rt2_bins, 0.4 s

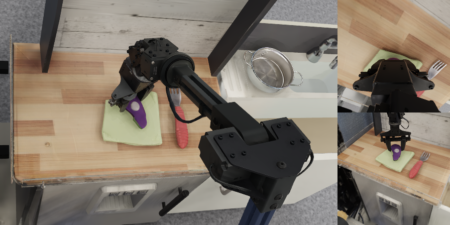R 344 57 33, 2 1 -100, 51 -86 0, 37. Camera -14 258 717, 41 -33 -85, -13 -94 31

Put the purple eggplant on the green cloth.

0 128 128 128 128 128 127 9
